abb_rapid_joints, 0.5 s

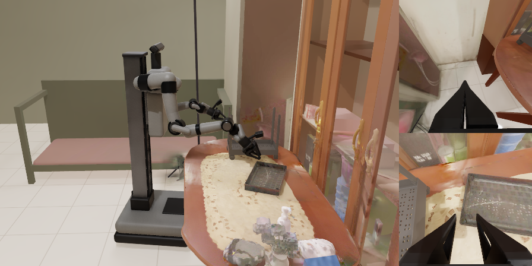R joints -7 11 8 -99 13 58 1, 642 -291 72, 72 -6 -69, -9 -100 -1, 40. L joints 44 23 28 -147 22 37 -11, 437 309 87, 91 0 -42, 0 -100 0, 0. Torso joints 510. Base. Camera 507 -2060 842, -10 93 -34, 99 11 0
T_ROB_R: MoveAbsJ [-6.8,10.8,7.9,-99.4,13.3,58.1,0.7], vmax, fine, tool0;
T_ROB_R: g_MoveTo 40.3;
T_ROB_L: MoveAbsJ [44.3,22.7,28.1,-147.2,22.5,36.8,-10.6], vmax, fine, tool0;
T_ROB_L: g_MoveTo 0.0;
Set_torso [510.0];
Set_base [0.0,0.0,0.0];

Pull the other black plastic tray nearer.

T_ROB_R: MoveAbsJ [-14.0,7.3,7.2,-89.1,11.4,57.4,1.4], vmax, fine, tool0;
T_ROB_R: g_MoveTo 40.9;
Set_base [-0.2,0.0,0.0];
